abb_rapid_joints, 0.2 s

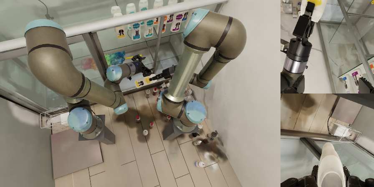R joints 62 -61 146 -149 -44 -70, 371 -130 632, 7 79 -61, -55 54 63, 40. L joints 18 -81 148 -216 -73 4, 353 -91 866, 54 -67 -51, 83 51 22, 87. Camera -210 6 1642, 41 -3 -91, -7 -100 0
T_ROB_R: MoveAbsJ [61.7,-60.9,146.0,-149.4,-43.6,-70.2], vmax, fine, tool0;
T_ROB_R: g_MoveTo 39.7;
T_ROB_L: MoveAbsJ [17.7,-80.6,148.2,-215.9,-72.6,4.5], vmax, fine, tool0;
T_ROB_L: g_MoveTo 87.2;

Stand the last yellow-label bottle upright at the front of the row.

T_ROB_R: g_MoveTo 0.0;
T_ROB_L: MoveAbsJ [15.5,-65.3,148.6,-222.1,-68.8,7.5], vmax, fine, tool0;
T_ROB_L: g_MoveTo 87.6;
